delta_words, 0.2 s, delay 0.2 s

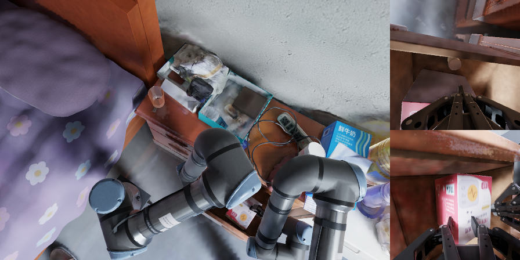R 290 1300 90, -42 84 33, -66 -54 52, 44. L 199 1319 161, 34 94 6, 33 -18 93, 0. Camera 1072, 0 93 37, 100 0 0

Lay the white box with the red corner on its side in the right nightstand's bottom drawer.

R left 1 down 6 away 1 tipaway 0 close 12 L right 2 down 5 near 1 tipaway 0 close 1
